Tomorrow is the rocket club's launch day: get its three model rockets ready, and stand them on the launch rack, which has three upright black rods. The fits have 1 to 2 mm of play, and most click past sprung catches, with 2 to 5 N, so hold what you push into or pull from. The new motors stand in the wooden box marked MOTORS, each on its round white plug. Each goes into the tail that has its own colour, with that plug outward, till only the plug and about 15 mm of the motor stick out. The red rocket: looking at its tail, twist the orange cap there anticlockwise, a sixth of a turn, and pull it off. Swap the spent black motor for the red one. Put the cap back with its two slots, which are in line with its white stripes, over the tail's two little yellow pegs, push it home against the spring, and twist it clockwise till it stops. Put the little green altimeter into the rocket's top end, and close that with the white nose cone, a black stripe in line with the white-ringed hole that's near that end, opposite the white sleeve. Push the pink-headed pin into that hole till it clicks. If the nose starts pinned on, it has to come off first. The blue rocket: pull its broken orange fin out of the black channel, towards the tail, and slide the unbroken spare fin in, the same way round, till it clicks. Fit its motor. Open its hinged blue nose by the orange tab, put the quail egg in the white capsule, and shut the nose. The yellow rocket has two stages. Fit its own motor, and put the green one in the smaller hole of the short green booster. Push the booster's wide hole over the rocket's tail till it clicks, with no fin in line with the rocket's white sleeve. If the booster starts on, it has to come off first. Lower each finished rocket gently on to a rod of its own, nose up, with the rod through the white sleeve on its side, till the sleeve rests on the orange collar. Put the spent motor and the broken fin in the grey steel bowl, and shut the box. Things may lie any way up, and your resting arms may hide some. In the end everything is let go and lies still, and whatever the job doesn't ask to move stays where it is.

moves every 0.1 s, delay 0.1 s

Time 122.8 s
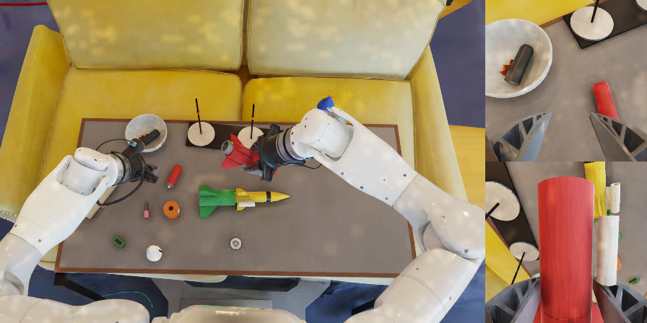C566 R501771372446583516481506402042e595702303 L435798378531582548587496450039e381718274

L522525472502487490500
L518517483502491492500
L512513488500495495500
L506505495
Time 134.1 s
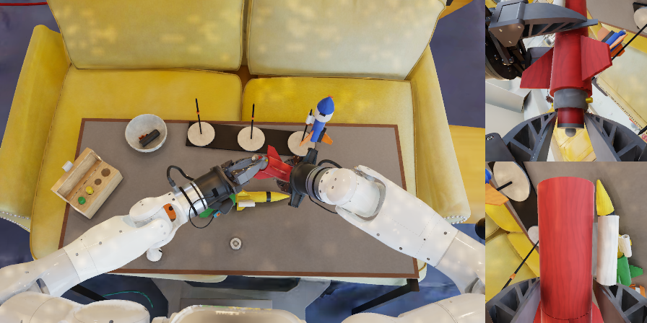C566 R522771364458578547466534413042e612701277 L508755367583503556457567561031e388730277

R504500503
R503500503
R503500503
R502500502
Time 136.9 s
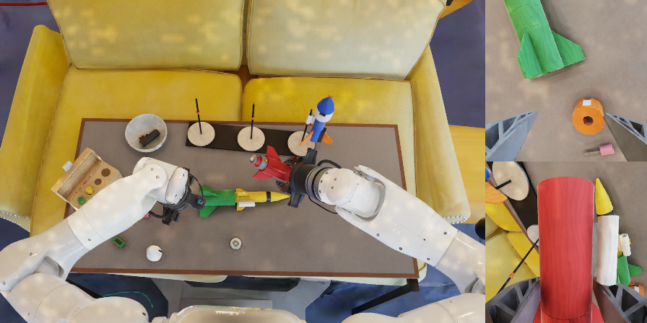C566 R523771365458578547465535413042e612701277 L457795352505598519468519407064e393728290

L477519498489491503500
L486513498493494501500
L495505499497497500500
L498501500e498493503
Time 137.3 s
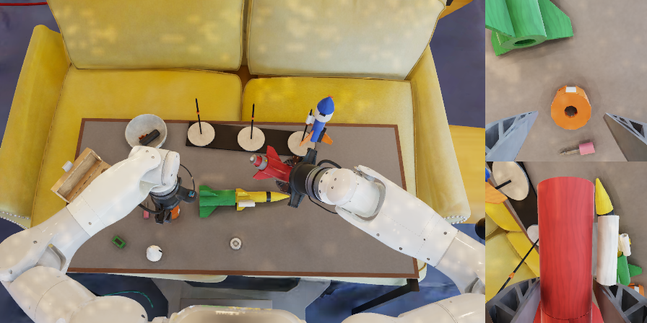C566 R523771365458578547465535413042e612701277 L449803351501600502481502402064e394726294

Le498493503
L498499502
hold
L499499502
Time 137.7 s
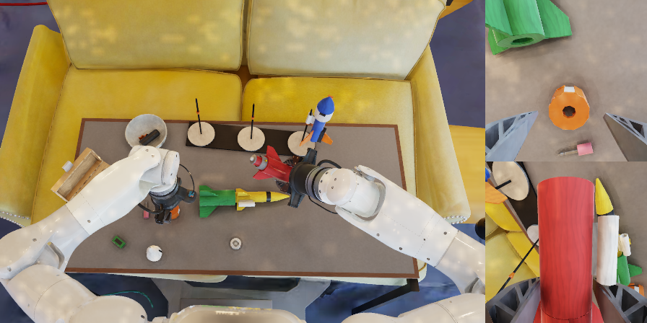C566 R523771365458578547465535413042e612701277 L449804350501600501482501402064e393724294

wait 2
L500503501
L500508500
L500511499
L500511498e498492504
L500510498e498489506
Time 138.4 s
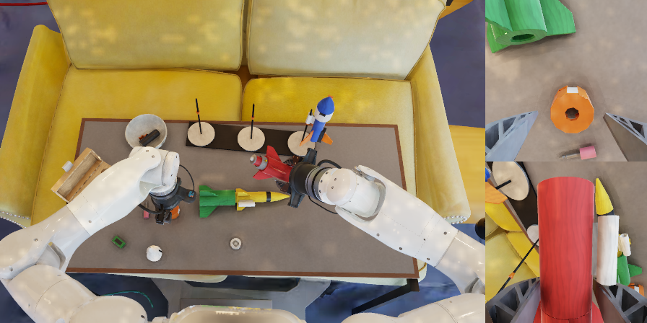C566 R523771365458578547465535413042e612701277 L448806351501600501482502402064e394725294

L497508498
L498506498
L500506500
L500508499e500494504
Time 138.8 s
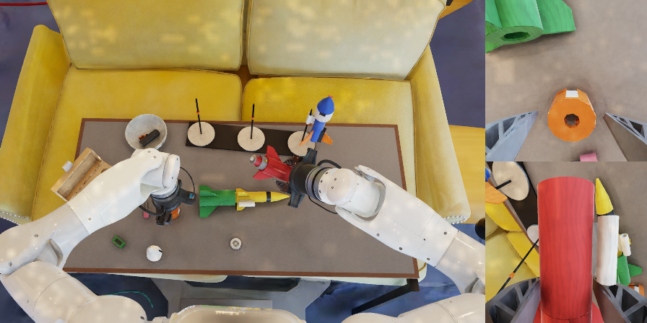C566 R523771365458578547465535413042e612701277 L448809351500600502482502402064e393722296

L501507498e499492505
L497503499500500501460
L498501499500500501460
L499500500500500500460
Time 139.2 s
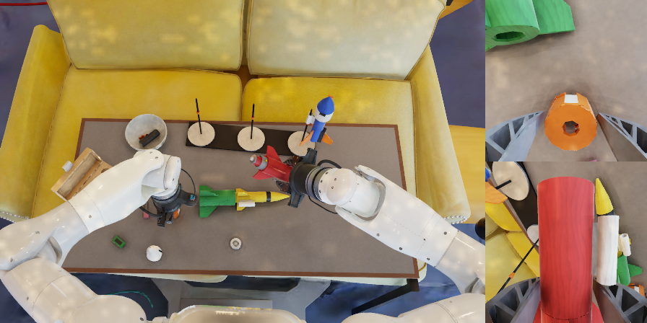C566 R523771365458578547465535413042e612701277 L449811351500600501482501402047e393721297

L500500500500500500460
L500500500500500500460
L500500500500500500460
hold
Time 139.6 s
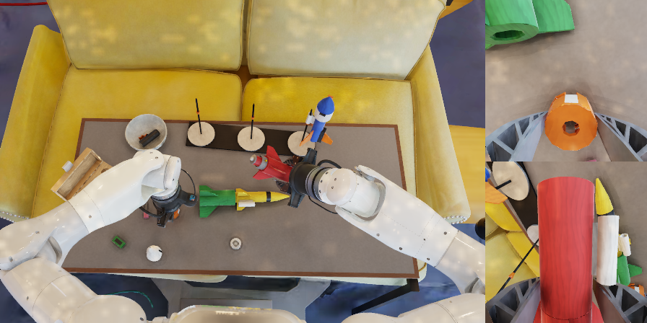C566 R523771365458578547465535413042e612701278 L448811351500600501482501402043e393720297

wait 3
R497500503501500501490 L500495500
R494499506502501501490 L500489500
R486500512506501504490 L502480501500500498490
R480499518509500506490 L503474503500500496490
R477501521512501508490 L509466512502500493490e493481501
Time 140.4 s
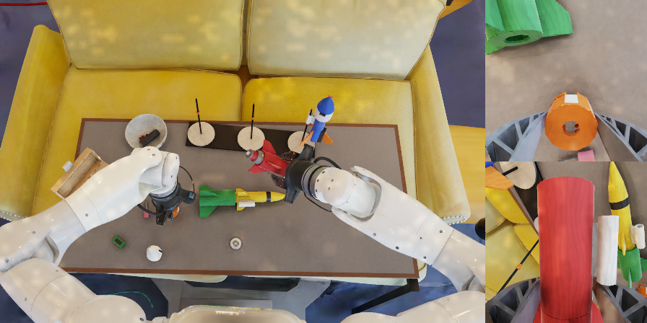C566 R519770369455572553463540416042e611702279 L449805351502600501482501402043e392718297

R475500525516502510490 L516461519503501489490e494480503
R477503521513501509490 L520454524504502488490
R480504518510501507490 L522451526504501487490
R486502513506501504490 L525447527504501486490
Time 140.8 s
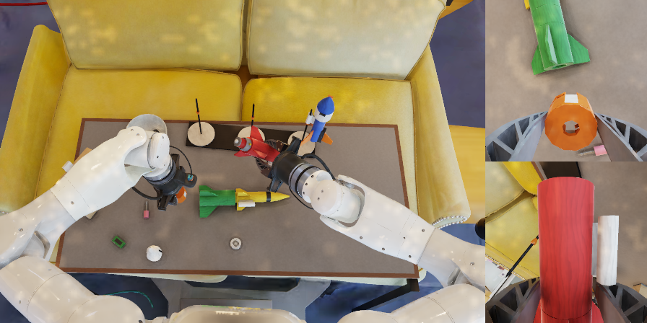C566 R509768380449553568456552426042e608708283 L456789358518598503481507402043e390712298

R491504507502500502490 L525447526504501486490
R496502504 L526447525505502486490
R499503500 L525447524506503486490e502486508
R499502499 L526446522506503486490e502485508
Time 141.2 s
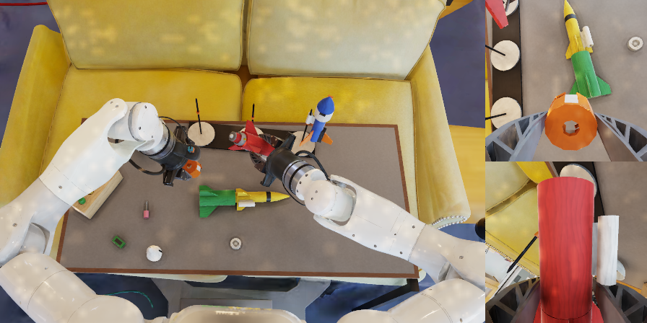C566 R506769384447548570455554429042e606711286 L467767367538592508481516403043e391709300

R499502499 L524447521506503486490
R499502499 L525450518506504485490
R499502499 L524452517507503484490
L522472512506503487490
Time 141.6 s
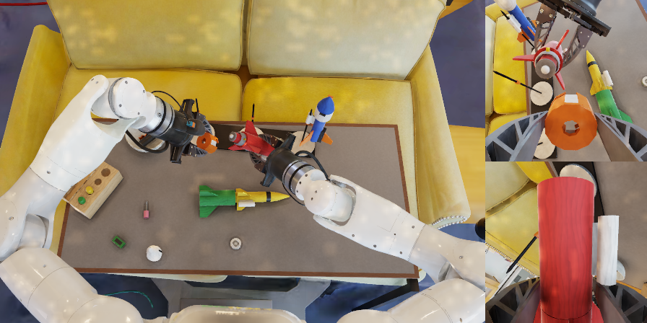C566 R506769384447548570455554429042e606711286 L478746374558581512481527406043e393705303

L521491506505503490490
L516506501502502495490e500502500
L511509500e501499502
L505507500
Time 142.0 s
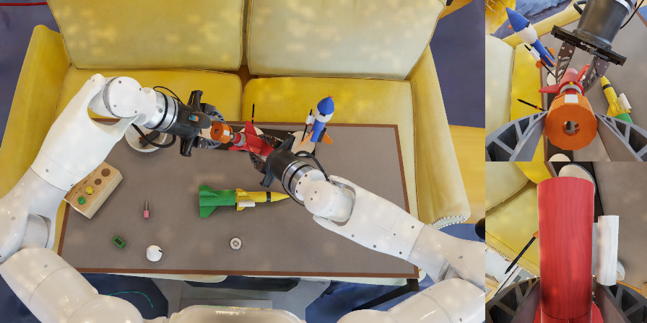C566 R506769383447549570455553429042e606711286 L485741377567573514482535408043e393707303

L503502500
hold
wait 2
L502502500499499500490
L503504501498499499490
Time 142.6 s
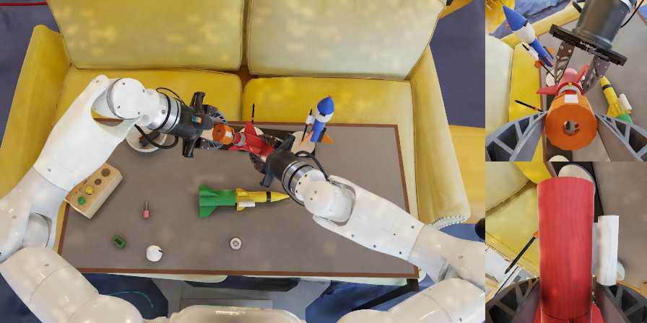C566 R506769383447549570455553429042e606711286 L486743377567573514482534408043e394707304

L504506501497499499490
L504507501497498499490
L503505500
L504505499
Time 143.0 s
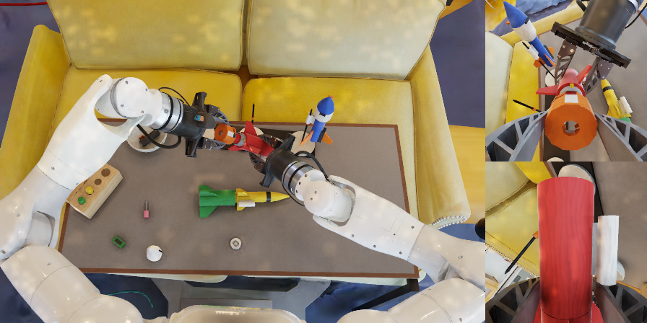C566 R506769383447549570455553429042e606711286 L488745378567573514484532407043e394707304

L505505500
L504505499
L504505500
L504506500
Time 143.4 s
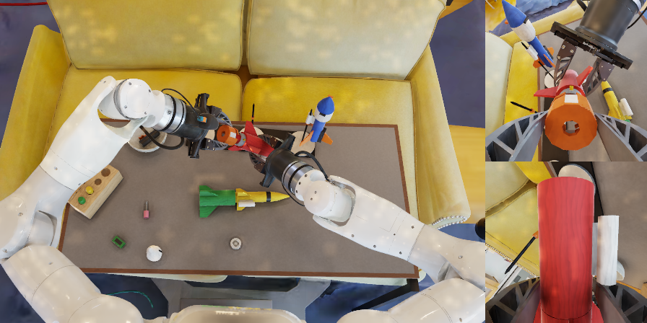C566 R506769383447549570455553429042e606711286 L489746378568572513485532406043e395708305

L504506500
L503505500
L503505500
L501504500
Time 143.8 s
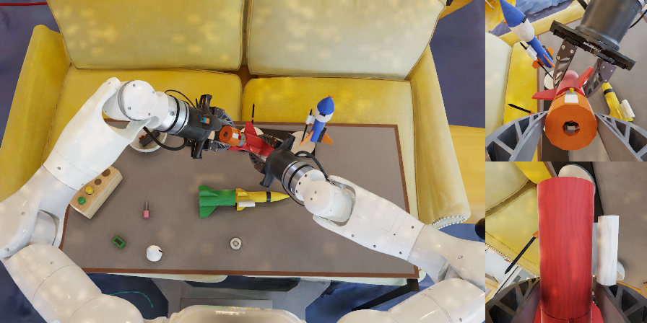C566 R506769383447549570455553429042e606711286 L491747378568572513485532406043e396709305

L500502500
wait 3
L501502499
L501502500
L502502500
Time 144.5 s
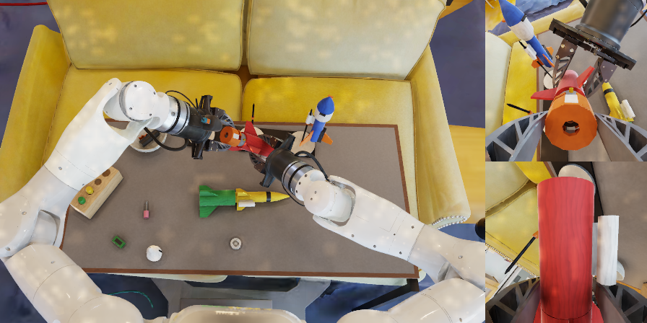C566 R506769383447549570455553429042e606711286 L491748378568573513485531406043e396709306

L502502500499500501490
L502503501
L502502501
L502502501
